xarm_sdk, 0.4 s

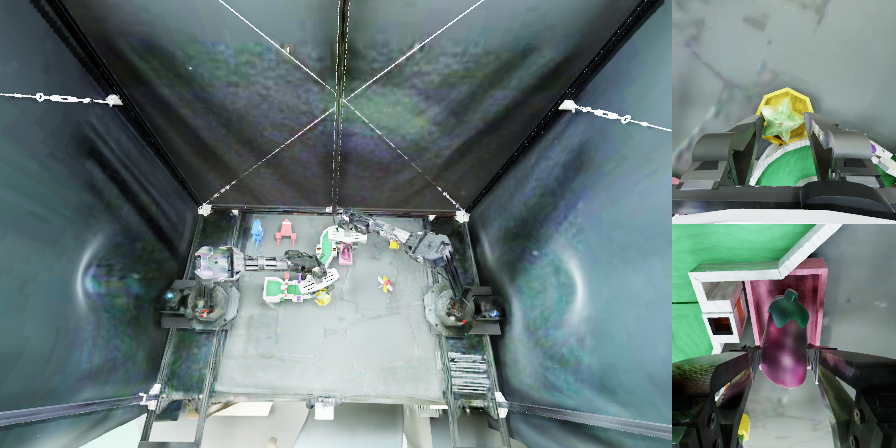R 219 -52 56, -25 1 -97, -3 -100 -1, 32. L 41 38 59, -22 -12 -97, -44 90 -1, 38. Camera -234 9 1226, 45 -1 -90, 2 -100 2
right.set_servo_cartesian([218.8, -51.5, 55.8, -179.7, 14.7, -1.4])
right.set_gripper_position(421)
left.set_servo_cartesian([41.3, 38.3, 59.4, -179.4, -14.2, -154.2])
left.set_gripper_position(496)

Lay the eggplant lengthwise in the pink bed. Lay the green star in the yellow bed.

right.set_servo_cartesian([218.6, -54.5, 47.1, -180.3, 14.8, -1.6])
right.set_gripper_position(0)
left.set_servo_cartesian([35.2, 40.0, 62.6, -179.9, -14.0, -154.7])
left.set_gripper_position(0)
